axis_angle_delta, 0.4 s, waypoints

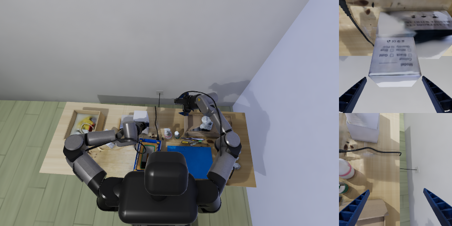R 576 -112 257, 29 50 -82, 94 0 34, 100. L 454 175 219, 57 0 -82, 0 100 0, 100. Camera -11 -33 1299, 45 0 -89, 2 -100 2

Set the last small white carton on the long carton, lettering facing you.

right position: 0.0 0.0 0.0; rotation: 0.32 0.16 -0.93 0.1; gripper: 10.1
left position: -2.9 4.6 3.4; rotation: -0.09 0.67 0.74 13.2; gripper: 10.1
